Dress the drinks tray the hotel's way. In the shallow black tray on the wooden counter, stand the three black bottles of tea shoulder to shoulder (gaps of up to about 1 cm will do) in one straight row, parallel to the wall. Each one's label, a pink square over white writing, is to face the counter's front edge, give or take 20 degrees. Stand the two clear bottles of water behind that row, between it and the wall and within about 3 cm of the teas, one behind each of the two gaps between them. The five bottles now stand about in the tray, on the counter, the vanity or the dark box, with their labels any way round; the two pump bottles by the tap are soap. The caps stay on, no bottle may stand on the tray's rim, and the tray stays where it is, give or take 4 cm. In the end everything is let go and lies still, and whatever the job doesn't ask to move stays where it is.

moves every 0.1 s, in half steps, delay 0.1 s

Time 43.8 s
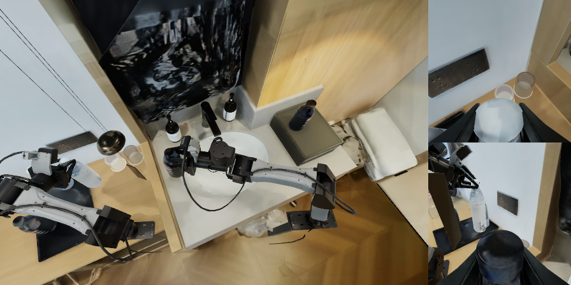C562 R461659328402506520520502598035 L374662323507552585599505489036

R482470550500546510490 L432536460502482488490
R490470539500536510490 L452534474503490486490
R494474540500538510490 L455532471503490486490
R494476544498542510490 L450530464504486489490
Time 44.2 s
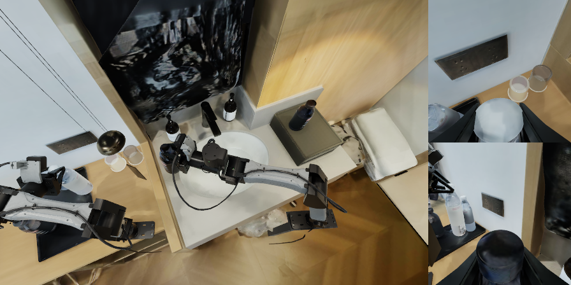C562 R457659333406506533534503594035 L365665317497553585600506499036

R489476547498546510490 L436532453504482491490
R497476536500536510490 L455526469504490491490
R501478537500538510490 L451524468505490493490
R500478541500542510490 L442520462505488495490
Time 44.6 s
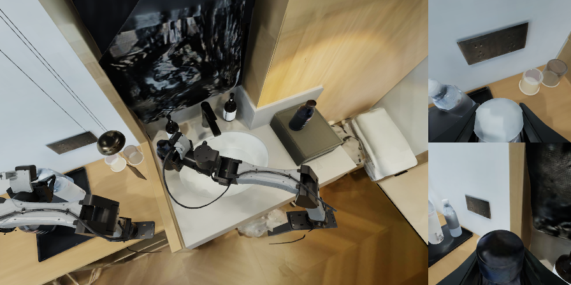C562 R453661337411506546546504589035 L357668310490554584599506509036

R497474544500546512490 L428520453505484497490
R506476534500536510490 L447514469505490497490
R510482533498538510490 L443508479507490497490
R509484536498542510490 L432506483507488497490
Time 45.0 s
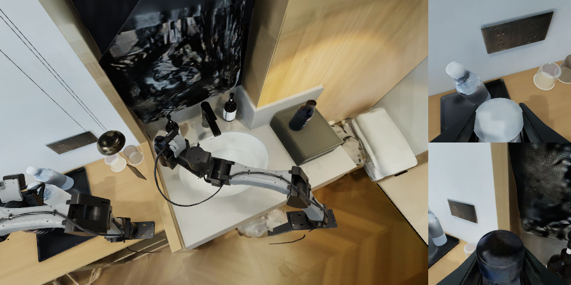C562 R450662342419506558558505581035 L347671304482554582598507516036

R507484538500546510490 L414510479509484496490
R509500536500546510490 L412514493512486488490
R513516535498546508490 L415514510515486485490
R515524536498546508490 L417510520517488485490
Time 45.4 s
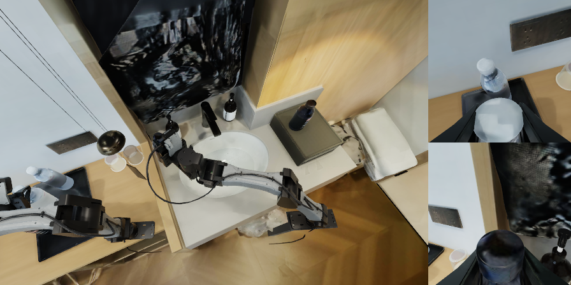C562 R448664346428505570570506571035 L334672301473552581596514523036

R519510526500536508490 L449506521516492483490
R521516516501528504490 L468520520517496477490
R521516508501520504490 L472530517515496476490
R517524505500516502490 L470536517514498480490
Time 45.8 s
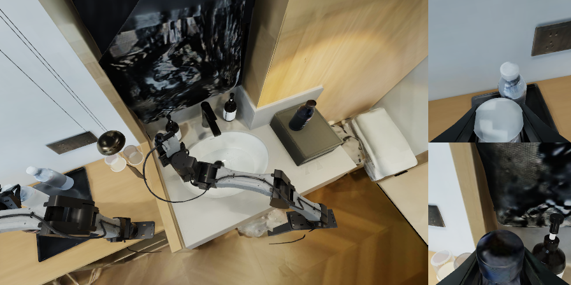C562 R448670350437506577578506563035 L324674303470550581595512528036

R516540501498514498490 L479542514512500478490
R512546500499512494490 L492546509510500478490
R510540500499512494490 L499548506509500477490
R510532500499512494490 L501546504508500479490
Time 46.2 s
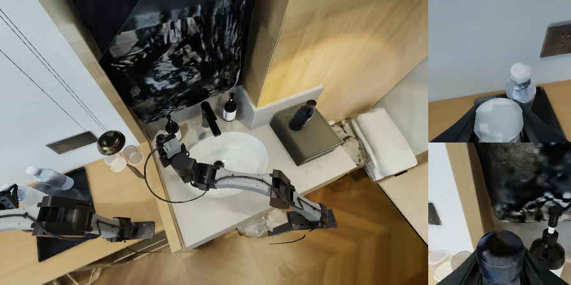C562 R448674350438507578578505562035 L320676304470549582595509530036

R510532500499510494490 L500542502506500481490
R508532500499510494490 L500542502505500483490
R508534500499510494490 L500542500503500482490
R509538498500510492490 L500544498501500482490
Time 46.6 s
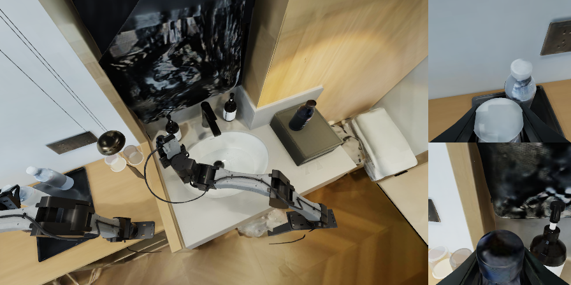C562 R448676350438508578579504562035 L320679304470549582595507530036

R509534498499510494490 L500542498501500482490
R511528498501510494490 L500538498501500482490
R511524498501510496490 L502536498501500484490
R513522498501510496490 L504532499503500484490
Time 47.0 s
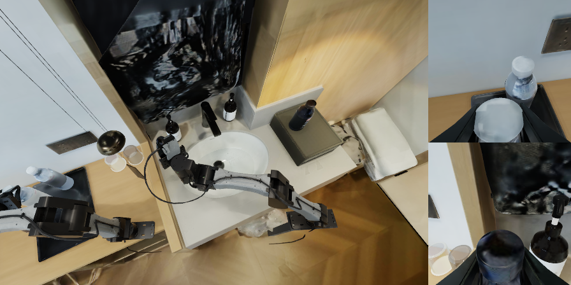C562 R447678350438509578579503562035 L319680304471550582595506530036

R513522498501510496490 L504530499503500484490
R513520498501510496490 L504530501503500484490
R513518498501510496490 L504530501503500484490
R511516498501510496490 L504530499503500484490
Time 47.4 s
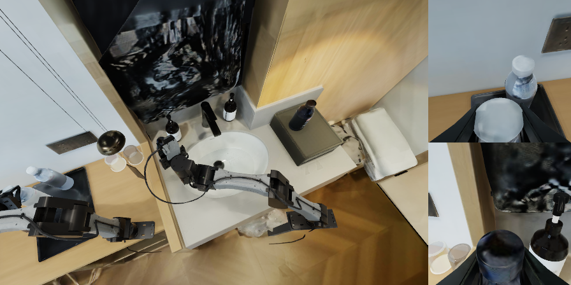C562 R448679350438510578579503562035 L319680304471550582595506530036

R513516498500510498490 L504530499503500484490
R513514498500510498490 L504530501503500484490
R513514498500510498490 L504530501503500484490
R511514498500510498490 L504530501503500484490
R513514498502510498490 L504530499503500484490
R513514498502510498490 L504530499503500484490
R513514498501510496490 L504526501503500486490
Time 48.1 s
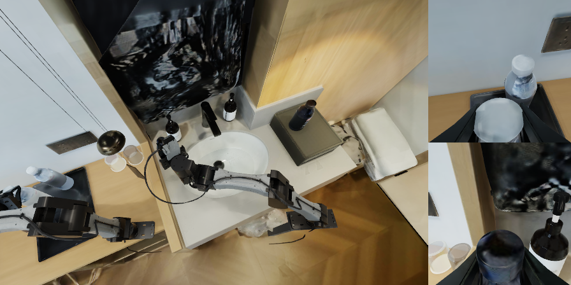C562 R448679350438510578579503562035 L319681304472550582595505530036

R513514498501510496490 L504522501502500490490
R513512498502510498490 L504522499502500490490
R513512498500510498490 L504522499502500490490
R513512498501510496490 L504520501502500490490
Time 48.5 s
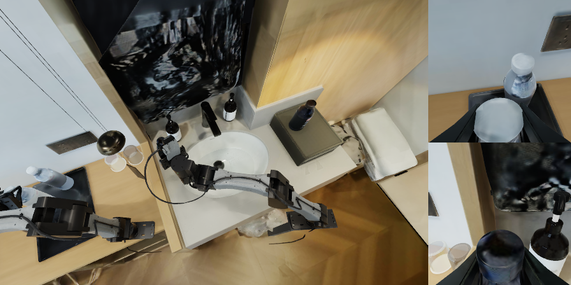C562 R448679350438510578579503562035 L319682304472551582595504530036

R513512498501510496490 L504520501502500490490
R513512498502510498490 L504520499502500490490
R513512498502510498490 L504520499502500490490
R513512498501510496490 L504520501502500490490
R513514498501510496490 L504520501502500490490
R513512498501510496490 L504520499502500490490
R513512498502510498490 L504520499502500490490
R513512498502510498490 L504520501502500490490
R513512498501510496490 L504520501502500490490
R513514498501510496490 L499534494502500490490
R513512498501510496490 L495562485502500490490
R513512498501510496490 L494574480502500490490
R513512498502510498490 L495562485502502490490
R513512498500510498490 L500536490503502493490
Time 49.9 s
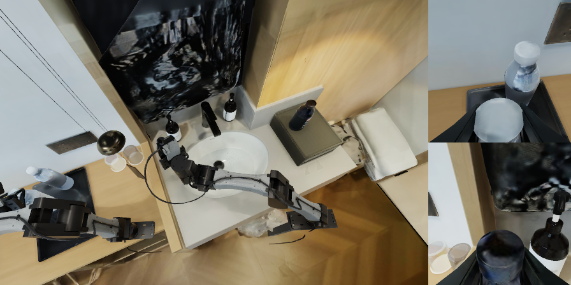C562 R448679350438510578579503562035 L319688303473551581595502530036

R513512498501510496490 L501518496
R513512498501510496490 L503512496
R513512498502510498490 L503512496
R513512498500510498490 L503514496505500495490
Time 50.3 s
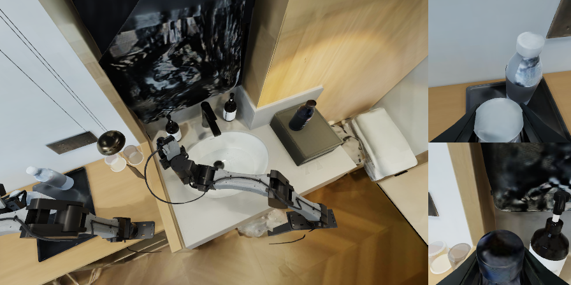C562 R448679350438510578579503562035 L318690302474552581596502530036

R512512500501510496490 L503512496505500495490
R513512498501510496490 L503512496505500495490
R513512498500510498490 L503512496505500495490
R513512498502510498490 L505512497505500495490
R512512500501510496490 L504512499505500495490
R513512498501510496490 L504512499505500495490
R513512498501510496490 L504512499505500495490
R513512498501510496490 L504510499505500495490
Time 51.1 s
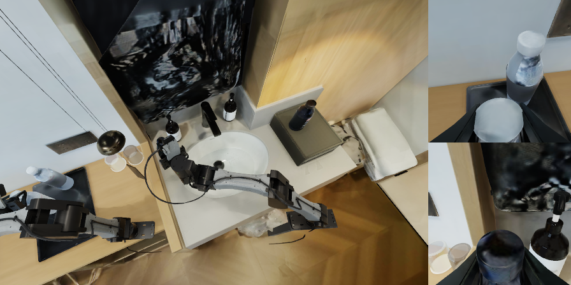C562 R448679350438510578579503562035 L318690302474552581595502530036

R513512498502510498490 L505510497505500495490
R513512498502510498490 L505510497503500494490
R513514498501510496490 L504510499503500494490
R513514498501510496490 L504510499505500495490
R513512498501510496490 L505510497505500495490
R513512498501510496490 L505510497505500495490
R513512498501510496490 L505510497505500495490
R513512498501510496490 L504510499505500495490
R513512498500510498490 L505510497505500493490
R510512500500510498490 L504510499505500493490
R510512502500508498490 L504510499505500493490
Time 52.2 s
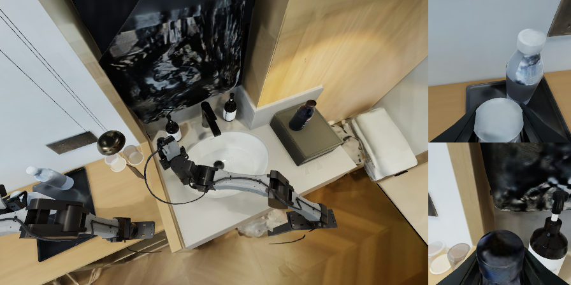C562 R448679350439510579579503561035 L318691302474552581595502530036

R509512504500506498490 L506510499505500493490
R507512503500506498490 L506510499505500493490
R507512503500506498490 L504510501505500493490
R507512503500506498490 L504508501505502493490
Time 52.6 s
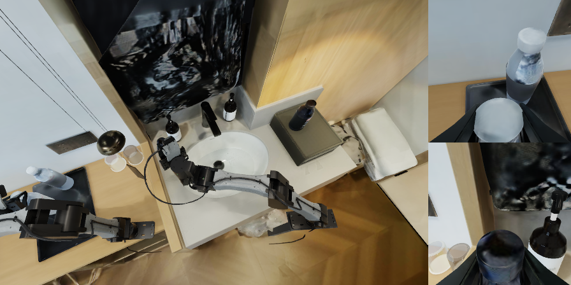C562 R448679350440510579580503560035 L318691301474552581595501530036

R507512503500506498490 L504508501505502493490
R507512503500506498490 L504508501505502493490
R507512503 L502506500505500495490
R506512503 L502504500505500495490
R506512503 L502506500505500495490
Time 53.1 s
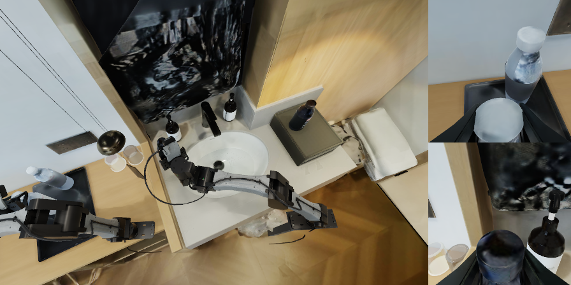C562 R448679350441509580581503559035 L319691301474552581595500530036

R504512503 L502504500505500495490
R504512503 L502504500505500495490
R504512503 L502504500505500495490
R504512503 L502504500505500495490
R504512503 L502506500505500495490
R504512503 L502506500505500495490
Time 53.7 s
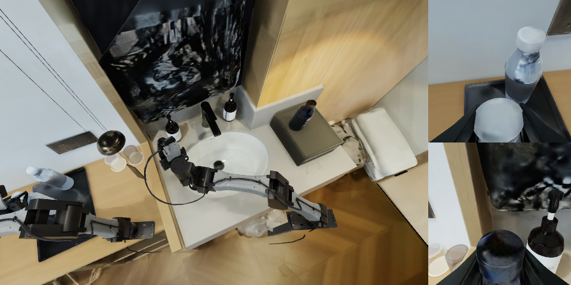C562 R448679350441509580581503559035 L319691301474552581595500530036

R504512503 L502506500505500495490
R504512503 L502506500505500495490
R504512503 L502506500
R504512503 L504506503
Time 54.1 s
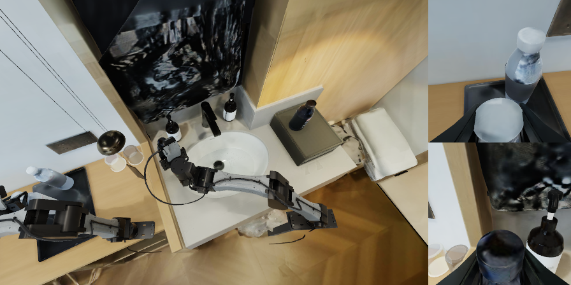C562 R449679350441509581581504558035 L318691301474551582595500530036

R504510503 L504506503
R504510503 L504506503
R502510502499500494526 L504506503503500496525
R502510502499500494526 L504506503503500496525
R502510502499500496522 L502506500501500496521
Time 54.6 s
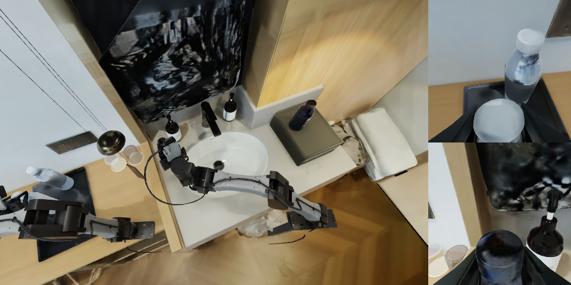C562 R449679350442509581581504558049 L319690302475549583596499529048

R502508502 L501516494495498495500
R500508502 L500520492491498494500
R500508502 L500522490489496494500
R500508502 L498524489489496494500
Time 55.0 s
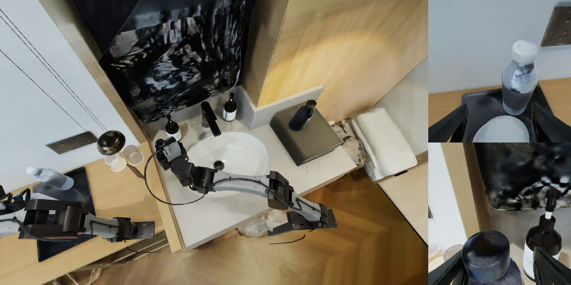C562 R449679350442509581582503558060 L319689303475545586596499528059

R500508502 L498524489489496494500
R508496489 L500516478487496493500
R515484476 L502510468487496493500
R534462464498500498500 L506496458486498497500
R548442454498504500500 L511486455485502501500
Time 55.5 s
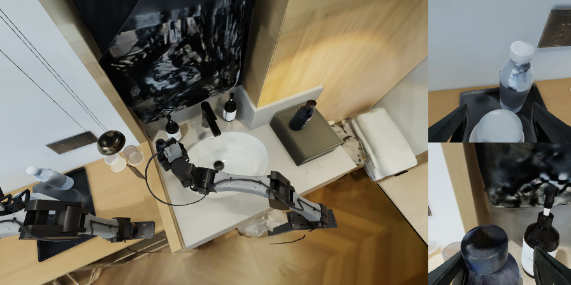C562 R451680348443511581582502557060 L321686300476546586595495529059

R548438461498506502500 L510492461485504503500
R560442485495514505500 L523498484487510506500
R572458508493522505500 L541504508487514502500
R581470522491528504500 L555502521487518502500
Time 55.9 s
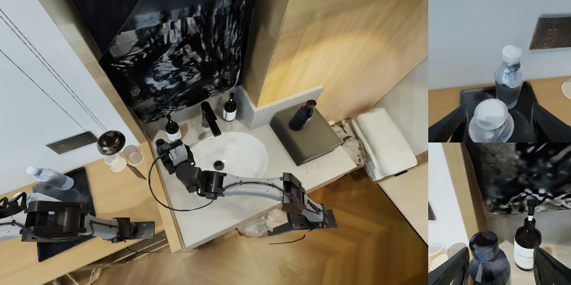C562 R458670343446510584584504554060 L324682297477545586596495528059

R562478518493522503500 L546500517487514504500
R564476525493524505500 L553502529487518504500
R573478531493526505500 L562512539488520500500
R584476537493530507500 L572518547488522498500
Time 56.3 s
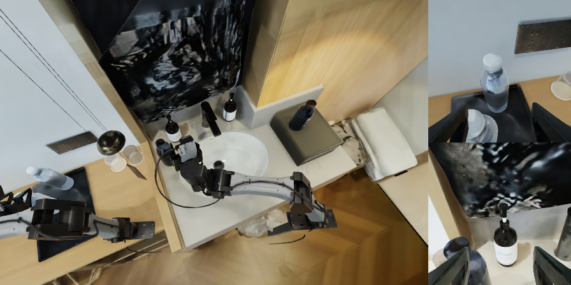C562 R468666345457513589590506543060 L331678301482545588598498521059

R569476534495524507500 L557520533486516497500
R574474539494526509500 L559518532487516495500
R580480540495528507500 L564520535487518493500
R589480544493530507500 L575520541487522493500
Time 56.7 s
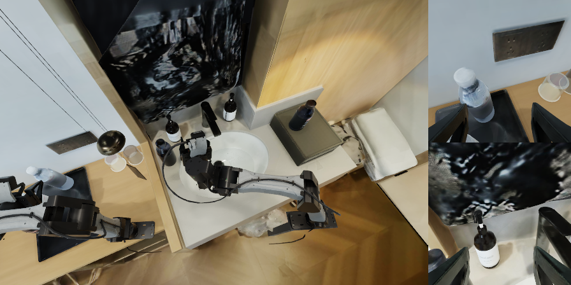C562 R479662348468514594595510531060 L340676309490544589599500511059

R572480537495524507500 L560522528489516496500
R572478537496526511500 L560520526489516496500
R579480536496526509500 L565520531489518494500
R590482540496530509500 L574518537489522494500
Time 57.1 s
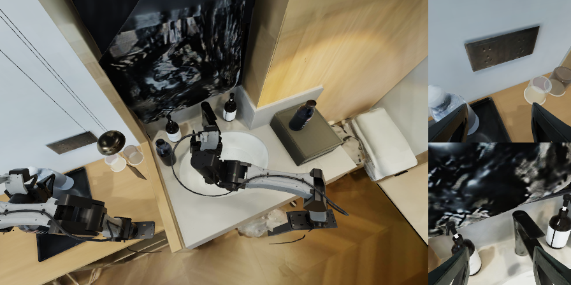C562 R490659352480516597597512519060 L349675315498544590600500502059

R573482535498524510500 L560520526487516493500
R575480533500524510500 L561520522487516493500
R579486534499526506500 L566522525487518491500
R590488538499530506500 L578520529487520491500
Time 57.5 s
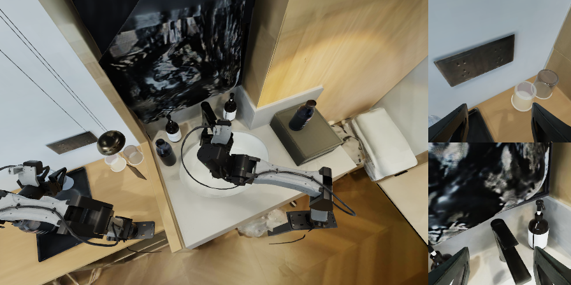C562 R501655356491516598598516506060 L359673321507543590600502491059

R573488533498524508500 L559520520487514491500
R573484531500524510500 L560520518487516491500
R579484532500524510500 L563524521486518489500
R591480536502528511500 L575524525487522491500
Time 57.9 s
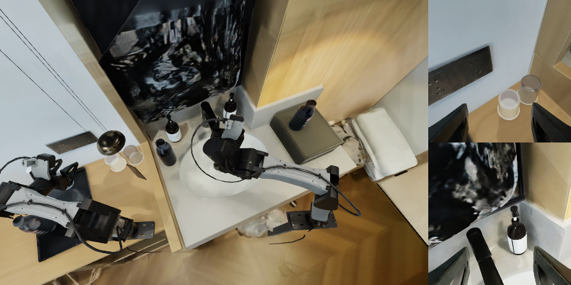C562 R512654360503517598598517494060 L369672327518542589598502480059

R574480529502524511500 L558522515487514493500
R574484527502524509500 L559520513487516493500
R578486527502524509500 L562522516487518493500
R592478532502526511500 L572522518487522495500
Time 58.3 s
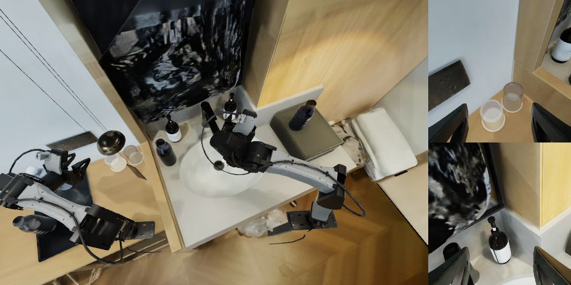C562 R524652364514517597597519483060 L380670331529541587595501468059

R577476525504522511500 L555522511487514495500
R575478523504522511500 L555522509485516495500
R579482524502524509500 L561522512485518495500
R592480528504528509500 L571522514487522495500
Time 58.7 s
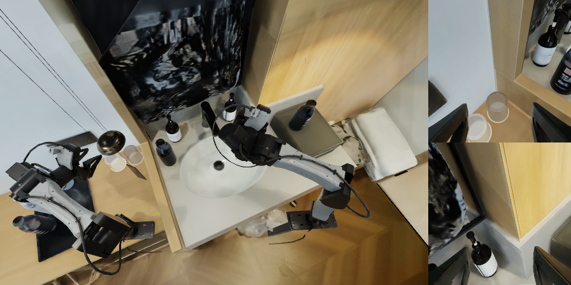C562 R536650367525517595594521472060 L391669334540539583590502456059

R573474524506522513500 L551524508486514497500
R576472519508522514500 L550522504485514495500
R582472516506524511500 L556524507484518497500
R597472517504528511500 L566522509486522497500
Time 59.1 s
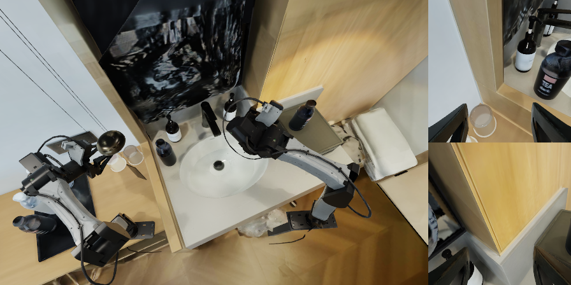C562 R547649370535518592589523461060 L402667337551538577583502444059

R573474514506524511500 L548524505484514499500
R571474512508524514500 L548524503484514499500
R578480509504526511500 L554524506486516499500
R587486513504528509500 L564524508486520499500
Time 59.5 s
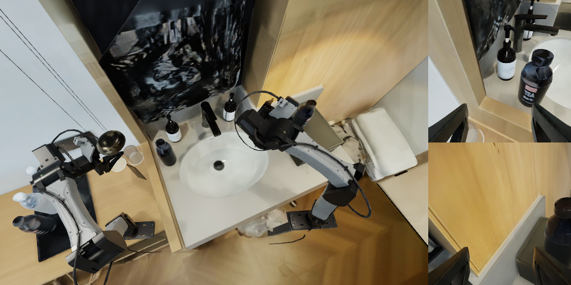C562 R561645371546519587584524451060 L413665338562536569574503432059

R583498514500528502500 L570522508486522499500
R580510509489524492500 L574522508484524501500
R570508508488520489500 L564524508484518501500
R551514508488514489500 L555530513483514503500
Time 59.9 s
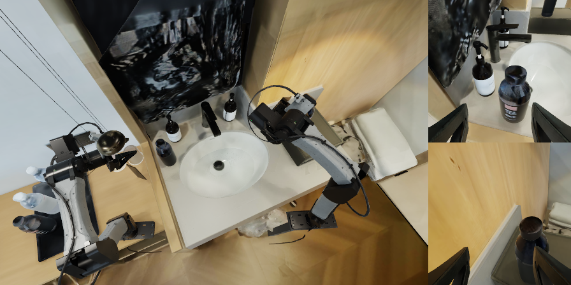C562 R575644371558520579577520439060 L427663339575533557559504419059

R538518505484508487500 L544536517483508505500
R532520504483506484500 L537542517482504507500
R530520502481504484500 L526546521480500508500
R522514500484504487500 L510548520480492510500
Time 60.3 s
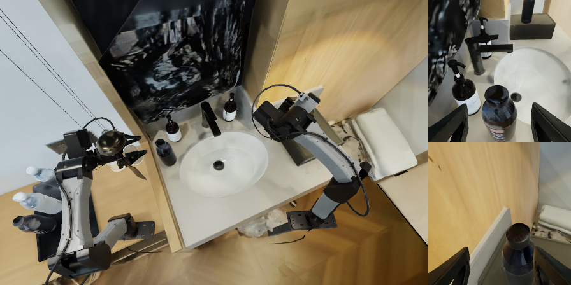C562 R580646372562520576575514435060 L437662339583530547548505412059

R520514500484502489500 L501550525482490511500
R518514500486502489500 L499552526483488513500
R520516500484502489500 L501554527485488513500
R518514501486502489500 L499556528485488513500
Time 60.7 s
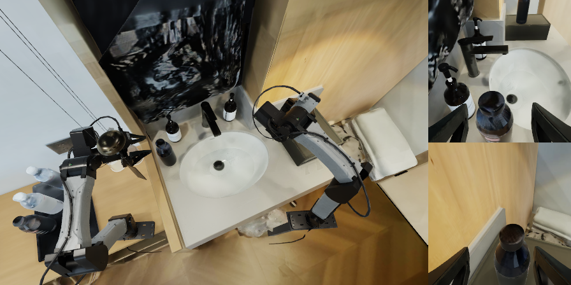C562 R582647372563521575575508434060 L440663340585530544545503411059

R518514501485502491500 L497554528483486513500
R516514501485502491500 L497554528483486513500
R518514501487502491500 L497554528485486513500
R516512501487502491500 L493552525485486513500
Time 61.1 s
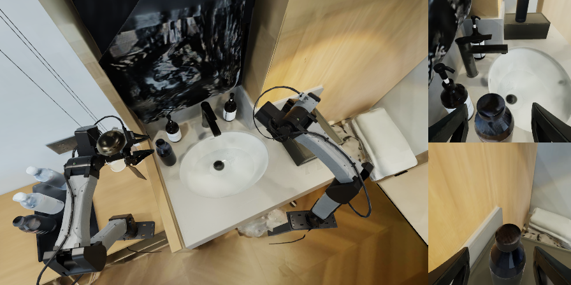C562 R583648372564521574575504434060 L442664341585531543544503410059

R514510501489502494500 L490550522485486513500
R512508502491502496500 L488546522488486512500
R512508502491502496500 L488544522488486512500
R512508502491502496500 L488542520488486512500
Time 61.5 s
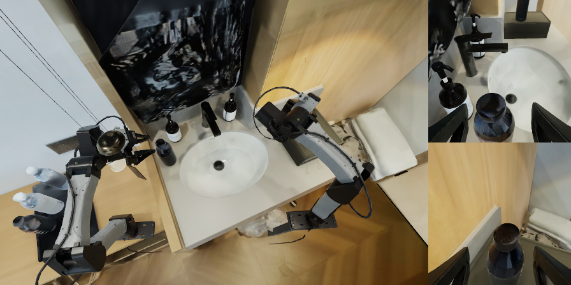C562 R583648372564522573575502434060 L443665342585531542544502410059

R512506500493502497500 L488542520488486512500
R510506500493502497500 L488542520487486514500
R510506500493502497500 L488542520489486514500
R510506502493502497500 L488542520489486514500
R510506502493502497500 L488540520489486512500
